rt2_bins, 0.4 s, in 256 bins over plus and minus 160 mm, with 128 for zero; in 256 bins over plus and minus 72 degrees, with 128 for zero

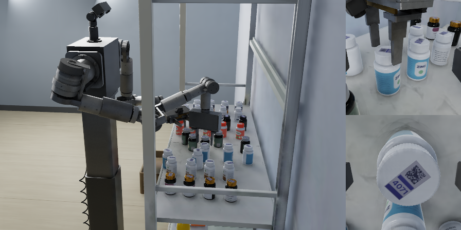R 538 -58 103, 1 1 -100, 94 -35 0, 67. L 441 35 157, 55 -82 -13, -83 -56 0, 67. Camera 558 -1776 867, -10 93 -34, 99 10 0

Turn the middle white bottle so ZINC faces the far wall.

0 128 127 113 128 128 128 47 128 128 128 128 128 128 39
